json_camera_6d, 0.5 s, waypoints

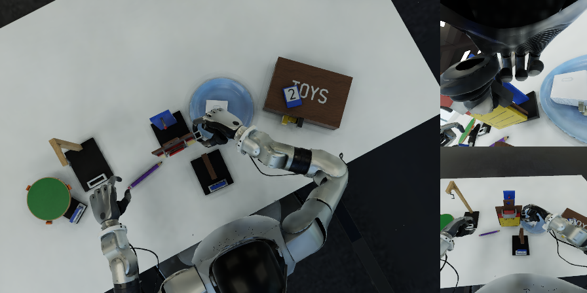R -55 -26 1211, -78 42 46, 45 89 -5, 17, tips -4 -74 135, -5 -106 132, 5 -76 88, 19 -80 86, 30 -85 75. L -247 101 1234, 38 -41 83, -57 -81 -13, 25, tips -2 76 135, -4 115 134, 7 79 84, 22 81 85, 36 82 77. Camera 1339, 0 -7 -100
{"right": {"position": [-0.055, -0.026, 1.211], "rotation": [0.428, -0.165, 0.889, 0.452, 0.890, -0.053], "gripper": 0.017, "thumb": [-0.004, -0.074, 0.135], "index": [-0.005, -0.106, 0.132], "middle": [0.005, -0.076, 0.088], "ring": [0.019, -0.080, 0.086], "little": [0.030, -0.085, 0.075]}, "left": {"position": [-0.247, 0.101, 1.234], "rotation": [-0.727, 0.421, 0.543, -0.569, -0.811, -0.133], "gripper": 0.025, "thumb": [-0.002, 0.076, 0.135], "index": [-0.004, 0.115, 0.134], "middle": [0.007, 0.079, 0.084], "ring": [0.022, 0.081, 0.085], "little": [0.036, 0.082, 0.077]}}

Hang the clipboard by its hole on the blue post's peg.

{"right": {"position": [-0.061, -0.041, 1.219], "rotation": [0.444, -0.165, 0.881, 0.436, 0.899, -0.051], "gripper": 0.000, "thumb": [-0.004, -0.074, 0.135], "index": [-0.005, -0.106, 0.132], "middle": [0.005, -0.076, 0.088], "ring": [0.019, -0.080, 0.086], "little": [0.030, -0.085, 0.075]}, "left": {"position": [-0.253, 0.113, 1.280], "rotation": [-0.684, 0.544, 0.486, -0.621, -0.783, 0.003], "gripper": 0.023, "thumb": [-0.002, 0.076, 0.135], "index": [-0.004, 0.115, 0.134], "middle": [0.007, 0.079, 0.084], "ring": [0.022, 0.081, 0.085], "little": [0.036, 0.082, 0.077]}}
